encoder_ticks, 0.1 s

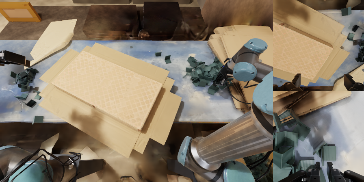R joints 58 -78 116 -128 -90 -95, 495 -521 78, 0 1 -100, -90 44 0, 18. L joints 72 -126 113 -102 -82 -15, 368 431 409, 45 0 -89, 3 100 1, 88. Camera 69 -3 758, 47 0 -88, 0 -100 1
2714,1164,3367,590,1026,964,18,2867,611,3333,888,1110,1881,88

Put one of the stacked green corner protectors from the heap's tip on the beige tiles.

2714,1175,3376,567,1024,959,18,2867,611,3333,888,1110,1881,88
